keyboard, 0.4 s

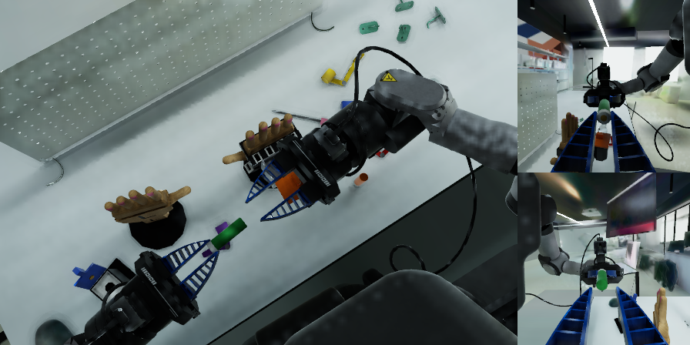R 2 736 95, -77 -19 -61, -63 4 77, 31. L -75 739 29, 73 -31 61, 63 -5 -78, 18. Camera 1055, 0 98 20, 100 0 0

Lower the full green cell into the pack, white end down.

R> a6 s4 L> f1 s1 x13
